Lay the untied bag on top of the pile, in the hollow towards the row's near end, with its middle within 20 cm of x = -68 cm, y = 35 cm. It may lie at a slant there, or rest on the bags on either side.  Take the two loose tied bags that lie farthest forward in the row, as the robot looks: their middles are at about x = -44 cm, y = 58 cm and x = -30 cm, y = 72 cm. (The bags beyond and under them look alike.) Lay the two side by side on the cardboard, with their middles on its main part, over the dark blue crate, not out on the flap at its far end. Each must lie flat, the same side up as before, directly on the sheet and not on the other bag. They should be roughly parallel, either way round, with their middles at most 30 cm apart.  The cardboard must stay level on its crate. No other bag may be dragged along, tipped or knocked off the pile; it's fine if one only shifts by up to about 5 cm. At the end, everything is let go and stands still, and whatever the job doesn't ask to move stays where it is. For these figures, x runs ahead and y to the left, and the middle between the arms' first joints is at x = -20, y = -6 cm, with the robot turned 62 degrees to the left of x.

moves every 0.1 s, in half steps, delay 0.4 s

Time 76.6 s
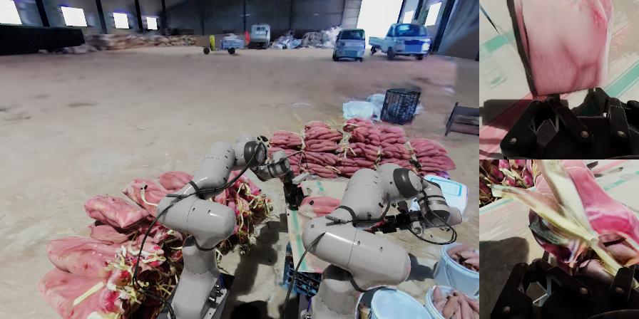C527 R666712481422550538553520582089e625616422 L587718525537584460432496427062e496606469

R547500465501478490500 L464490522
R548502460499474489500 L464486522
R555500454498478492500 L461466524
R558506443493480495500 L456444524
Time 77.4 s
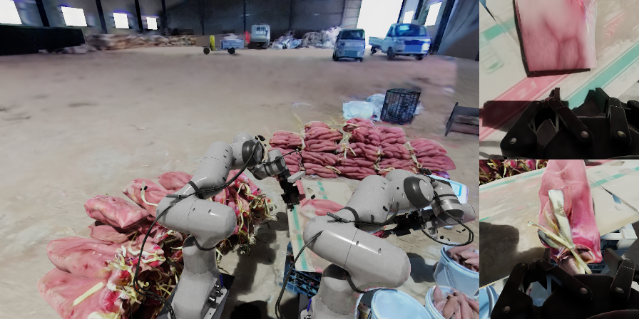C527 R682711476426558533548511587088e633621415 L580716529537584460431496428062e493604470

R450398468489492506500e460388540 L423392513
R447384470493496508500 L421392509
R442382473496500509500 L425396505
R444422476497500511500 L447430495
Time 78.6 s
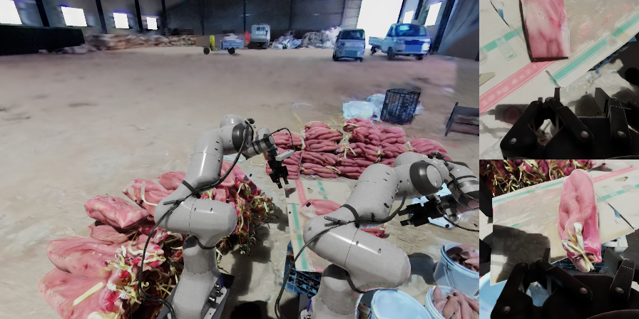C527 R682689466425559529543512589088e630604415 L564689536536584459431495428062e483587467

R500496496 L498500505
R503498496 L502502504
R504500498 L504504503
L504504503
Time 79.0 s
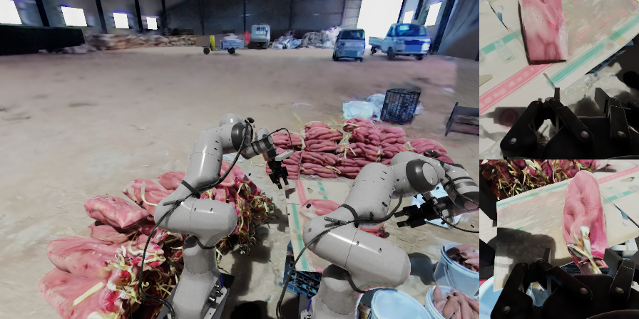C527 R679689465423558527542515589088e629603416 L563688535538583459431495427062e483586467

L504502503
L504502503
L504502503
L504502503
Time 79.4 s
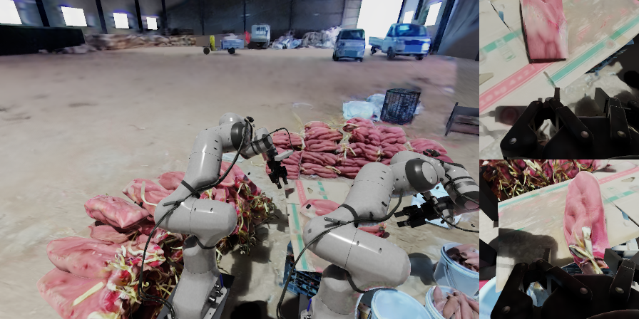C527 R679688465423558527543515589088e629603416 L563688536538584460432496427062e482585466

L504502503
L504502503
L504502503
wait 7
R482498501 L482492505503500501500
R461496499500502500500 L463484507504498503500
R430490497501504502500 L437470510506498506500
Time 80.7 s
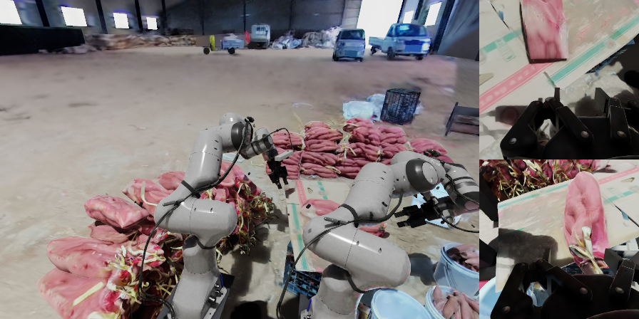C527 R679688465423558527543515589088e629603416 L563688536538584460432496427062e483585466

R404484496501506502500 L415458508507498508500
R390478495501508502500 L399448503508498510500
R414480493501510497500 L415456490505500509500
R413480491503512496500e423402517 L412458482505500509500
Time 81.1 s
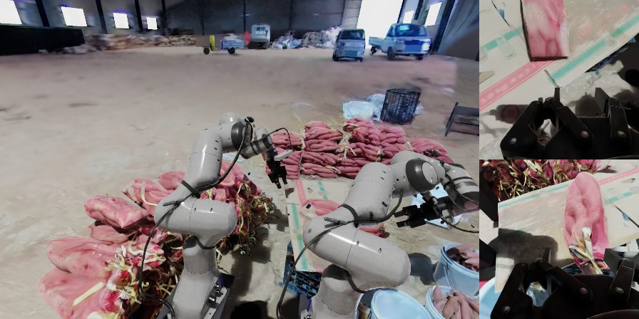C527 R677689465422557527542515589088e627601417 L561688538537584462432497426062e482584466

R408480487504514498500e422400509 L409460480504500511500
R397478484504514500500 L400458480505500513500
R411482488504512498500 L413464479504500511500
R406482488502512499500 L409462480504500511500
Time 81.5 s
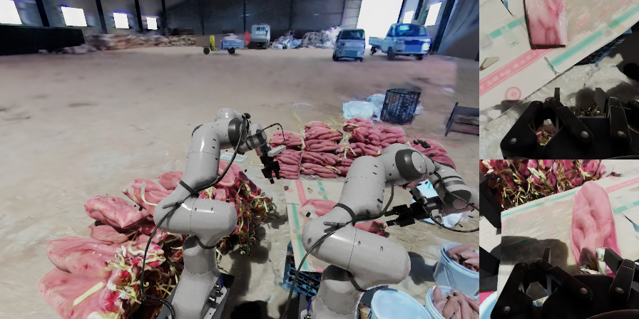C527 R663687466421554527542516589088e618593422 L549681542536587466434498425062e478579464

R401482486502512499500 L403462478505502513500
R393482484502512499500 L395460480506502515500
R411484483503512496500 L410466477505502513500
R406482483503512496500e433414470 L409464475505502513500
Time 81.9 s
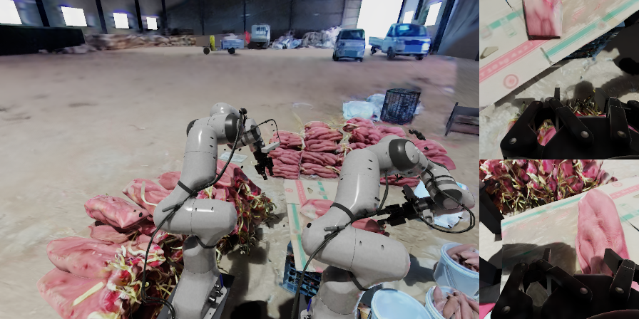C527 R652685465420552530544516588088e611584423 L539676544535589470436499423062e474573460

R404482482504514498500e436410462 L404462475503502514500
R394480481503514501500 L396460477504500516500
R408482482503512501500 L411466476502502512500
R404482482503512501500 L408466473502502512500
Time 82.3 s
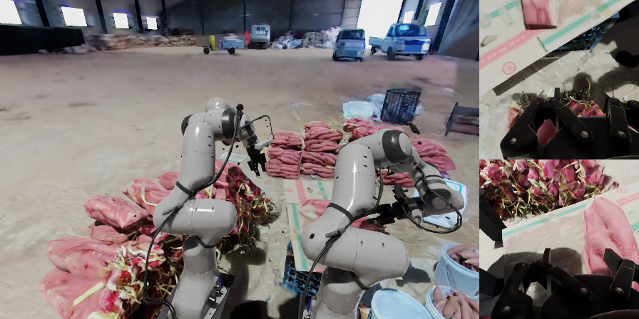C527 R640683465420551532546516587088e603577422 L528671546532591474437500422062e471568457

R399484483502512499500 L405464473503502514500
R389484481503512501500 L396462473502502515500
R408486482502512499500 L413468470501502513500
R404484482503514501500e452428438 L408468471501502513500
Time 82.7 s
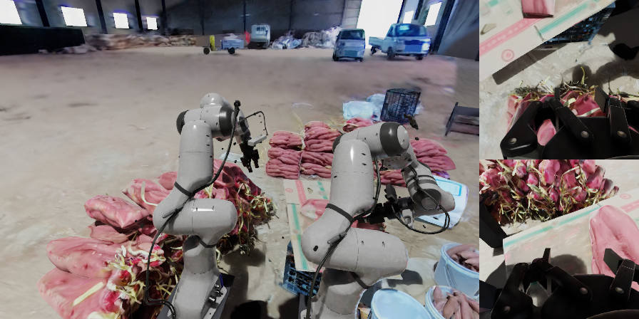C527 R629681465420549535548516586088e597569419 L518666548530593478439501421062e468564454

R402484483503516501500 L405470473501502513500
R393484484504516503500 L396468473501502513500
R408486487503516501500 L413474470500502512500
R405488489502516504500 L410476470500502512500
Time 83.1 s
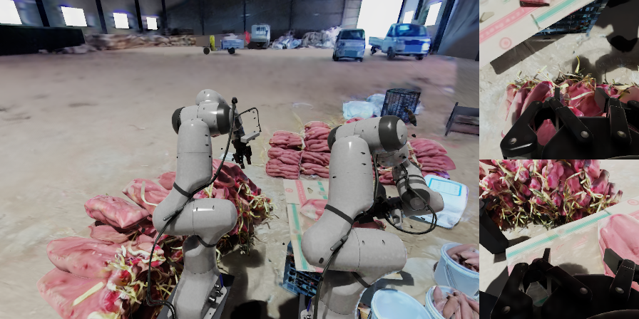C527 R618679464420549536548516586088e592563415 L508662550527594481440501420062e466561451

R400490489502516504500 L406478470500502512500
R390492487500518504500 L397476470499502514500
R408494487499516503500 L412480469498502513500
R404494487498516505500 L409482468497502511500
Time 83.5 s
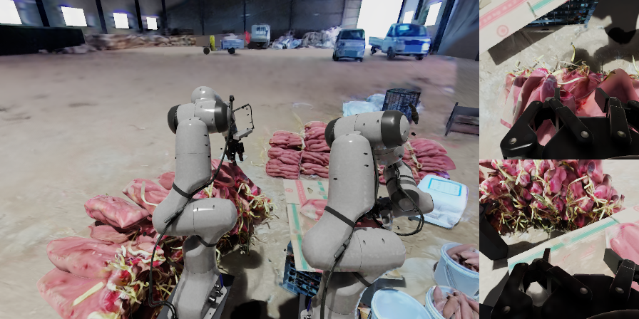C527 R607677464421547538550514586088e587556409 L496657552525596484441502419062e464559448

R400496489497516506500 L407486469497504511500
R391498489497516506500 L397486470499504510500
R406502488494514506500 L414490468497502511500
R402504488494514506500 L412490469496502509494
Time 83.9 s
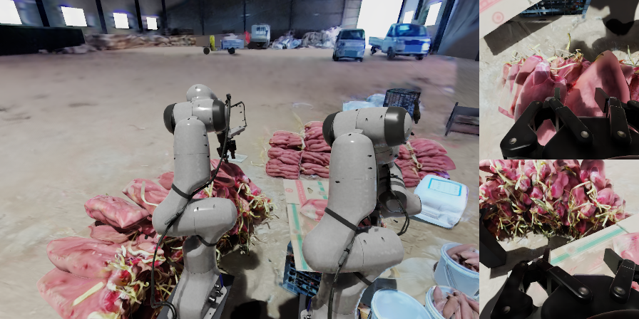C527 R594676465421545541552513585088e583551403 L483654553522597487442502419062e461557446

R400506489493514508500 L409492468496504509494
R391510489493516508500 L398494469496504509495
R409512484492514507500e493478454 L415494469496504509500
R406516483491512505494 L413496470496504509500e491490487
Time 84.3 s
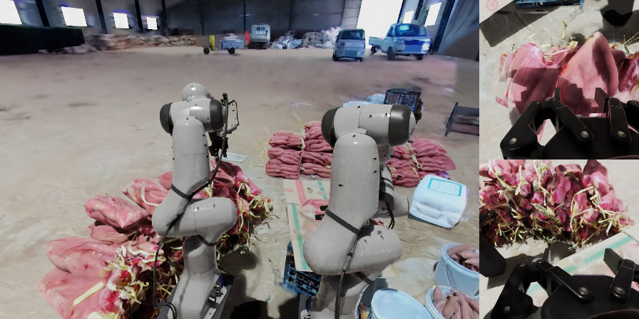C527 R583676466421544543553513584088e580548398 L472653554520597489442502418060e459556445

R405516486492512507494 L412498473495504507500
R399516487492514507495 L404500475495504507500
R419518481491512505500 L425498475494504506500
R416524480492510502500 L422502479496504505493
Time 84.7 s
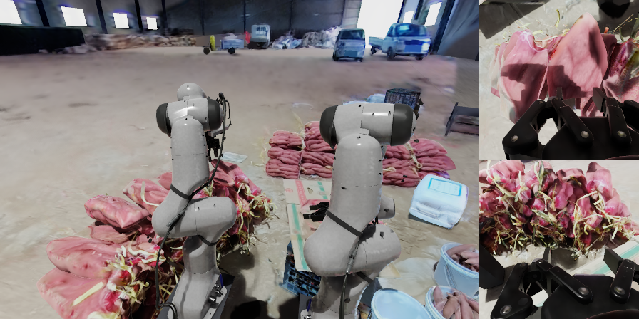C527 R569676468421541545555515582085e578547396 L458653554517598490442502419055e456556445

R412526482492510502500 L417506482496504505493
R404530484492510502500 L404510484494504506494
R421530477492508502500 L419510485493504504500
R421536477491506500493 L415514487493504504500
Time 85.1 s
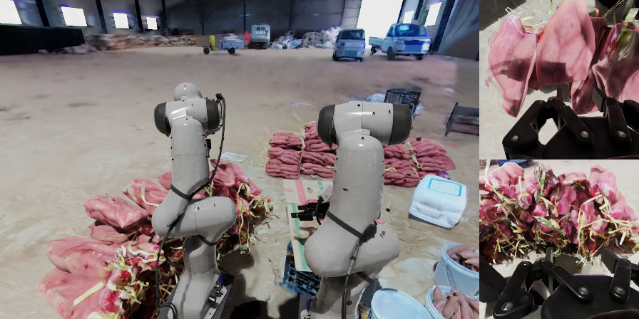C527 R558677470421538547556517581082e575546395 L448653553516598491442502419054e455556445

R422542479491508500493 L414516488493504504500
R415550483491508500495 L403516490493504504500
R432550476490506499500 L420514487493504504500
R430554477489506497500 L415514487493504504493
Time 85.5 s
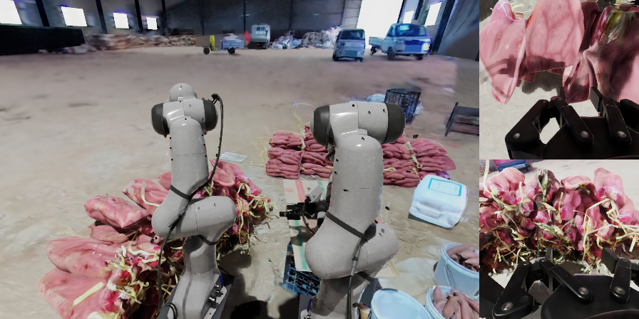C527 R544677473420535549557519580078e571547397 L435653553515599492441502419048e451557445

R430552481489506497500 L414514488493504504493
R421552489492508498500 L403514490493504504494
R438548486491506496500 L420512487492504502500
R436552487491504496493 L415514487492504502500
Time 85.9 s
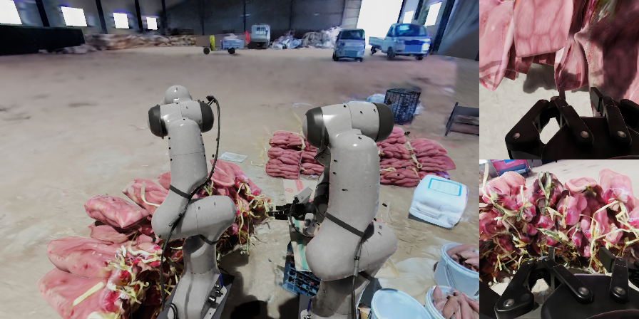C527 R534680474419533549557521579076e567548399 L425655554514599493441503419046e448559447

R435554490491506496493 L412514489492504502500
R425556493491506496495 L403516490493504504500
R440552487491506496500e466520521 L421514489492504502500
R438556486490504494500e464522522 L418514488492504502493
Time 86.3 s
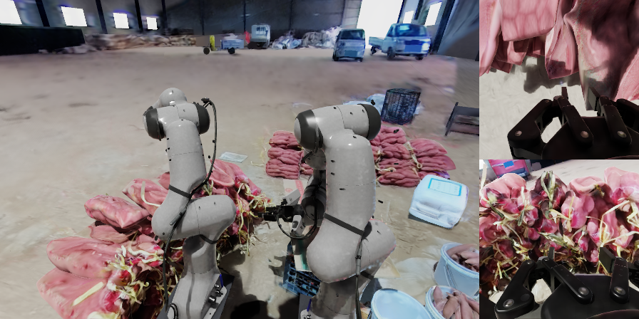C527 R521682476419531550558524578072e561551402 L412656554513599494440503420040e444563449

R438556491490506494500 L415514490492504502493
R434556496491508496500 L405514489492504502494
R452554492490506494500 L421514489492502502500
R450558489490506494493 L431514488492502502500
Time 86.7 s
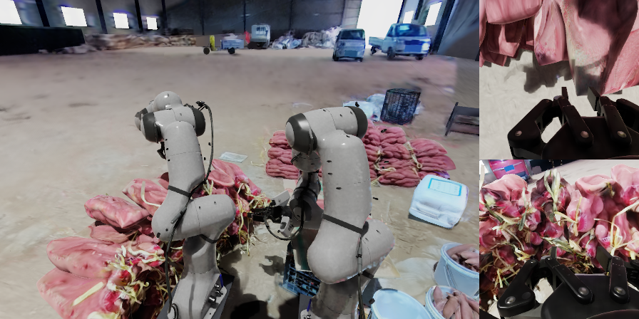C527 R508685478419529550557526578070e556554406 L400658555512599494439502421036e440567452

R453558489489506492493 L448512488492502502500
R453556489489506492495 L457508487492502502500
R457554487491504491500 L462506485492502502500
R467552486491504491500 L465506483491502500500
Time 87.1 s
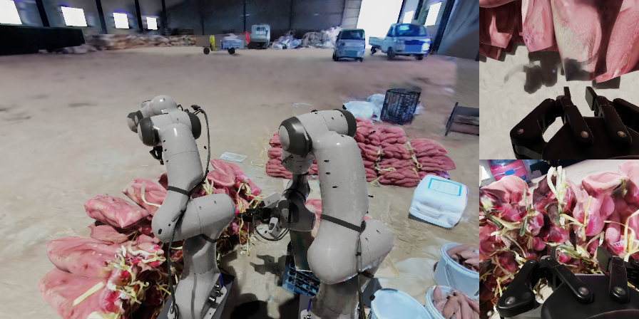C527 R498687481418527551558528577065e551557408 L390659556511599494439502421033e436571454

R486548483490506490500 L471506481491502500500
R492546482490506490500 L478506480491500500500
R497544481490506490500 L482506480491500500500
R496542480490504490500 L484504479491500500500
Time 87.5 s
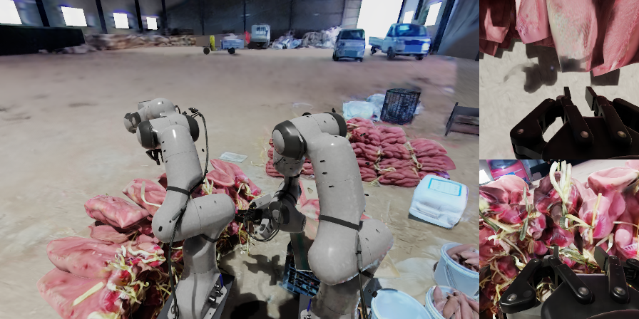C527 R489689482418525552557529577063e548559410 L386660556510599494438502421033e434574456

R496544480490504490500 L486504478491500500500
R495544478490504490500 L485504476493500499500
R495544478490506490500 L488504482
R498544476490506490500 L494502489
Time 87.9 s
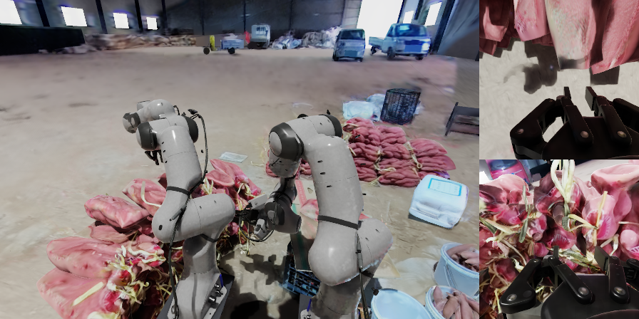C527 R486690483418525552557529576063e546561411 L385660556510599493438501421033e433575456

R503542476490504490500 L500502496
R509540475490504490500 L504500500
R514540476490504490500 L505500502
R516538475490504490500 L505500502
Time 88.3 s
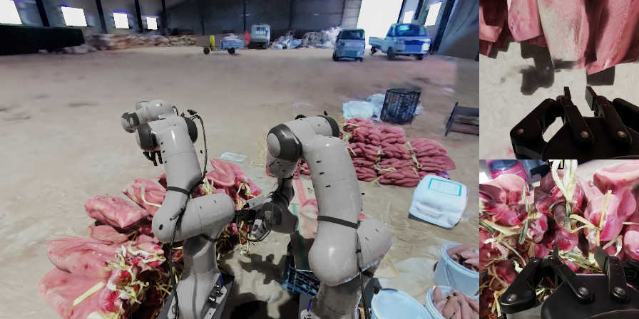C527 R483690484418525552558530576063e545562412 L383660554510599491438499421033e433576456

R515538473490504490500
R515538473490504490500
R513530474492504490500
R511518478494504494500
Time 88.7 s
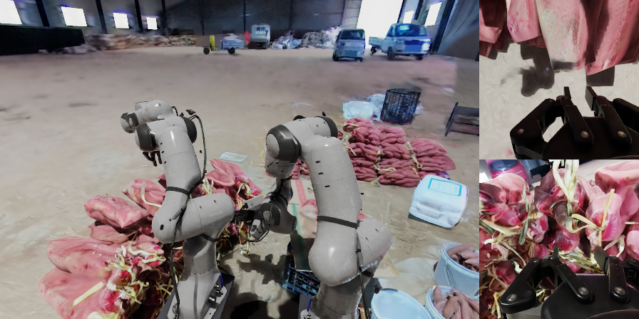C527 R483691484418525552558530576063e544563412 L383660554511599491438499422033e432576456

R510508485
R508498493
R507494501
R506492503
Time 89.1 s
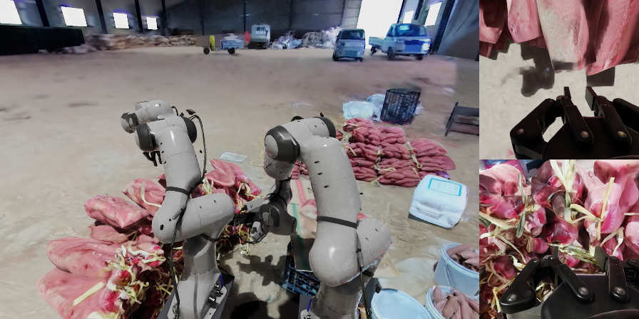C527 R484696482420530552560530574063e543563412 L384660554511599491438499422033e432576456

R504490503
R500490500
R497492499
R498494496
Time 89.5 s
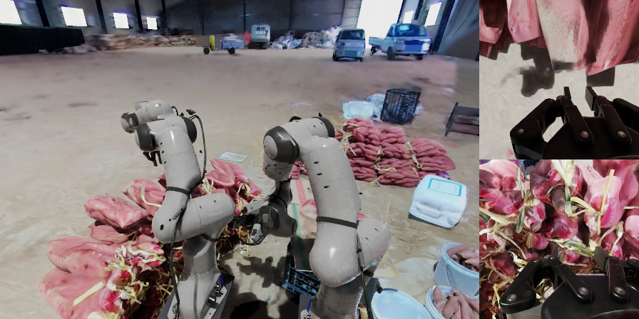C527 R485697481421531553561530573063e543563412 L384660554511599491438499422033e432576456

R498496496
hold
hold
hold
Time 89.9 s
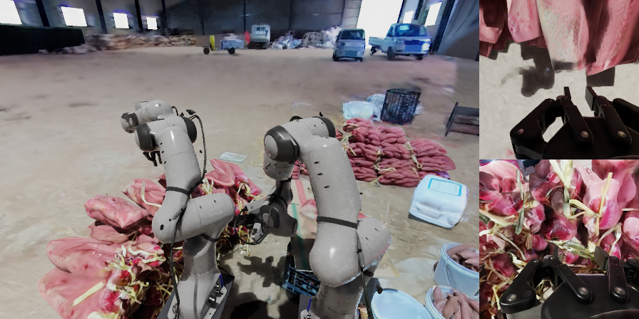C527 R485696481421531553561530573063e543562411 L384660554511599491438499421033e432576456

hold
R496506505 L502514499497500499500
R493512508 L504530498495500496500
R484522516 L508560498492500490500
R476530522 L512584498489502488500
R475534525 L512576500491502487500
R472542527 L513580507491502484500
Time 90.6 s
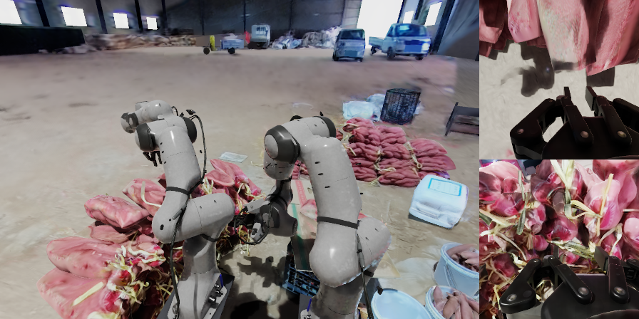C527 R485695481421531553561530573063e543562411 L384662554511599490438499421033e432577457

R469550531 L515580510492502482500
R471548530 L512566514493500483500
R471544530 L518558513494500481500
R470540528e493540536 L525548509494500481500
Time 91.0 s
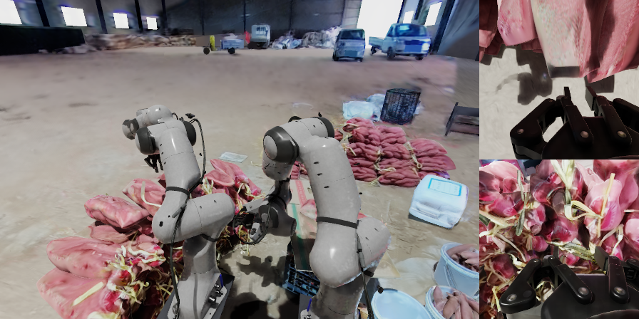C527 R483697482421530553561530574063e541564412 L385674551515597483438496422033e430583459

R470534528e497534531 L536528503496500480500
R470528528 L545510498496500480500
R477524529 L545482498497500481500
R483522528 L540460498497500481500
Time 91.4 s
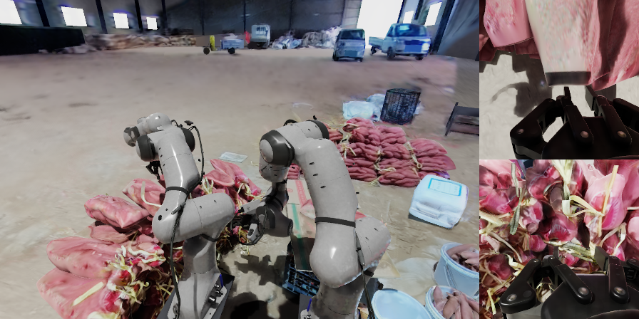C527 R480700485421530553560530574063e539567414 L387683550520596478438495422033e428589462

R488520523 L545444495496500480500
R491520521 L552432494495500478500
R494520517 L561422491495502478500
R494520517 L567416486493502479500
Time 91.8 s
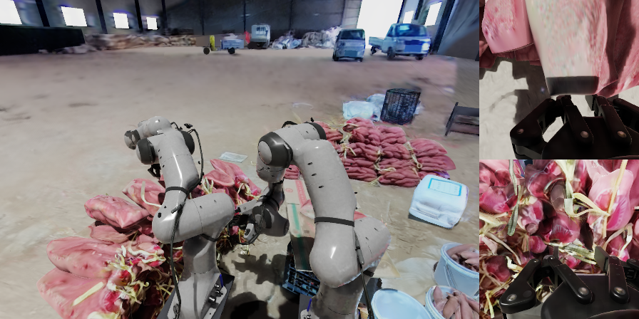C527 R477701486420531552560530574063e539568415 L389684549523594476438495422033e428592463

R494520515 L579428477493502479500
R494520515e516520525 L591440466493500479500
R496518514e516518525 L600454458492500477500
R500514512 L611466448492500477500
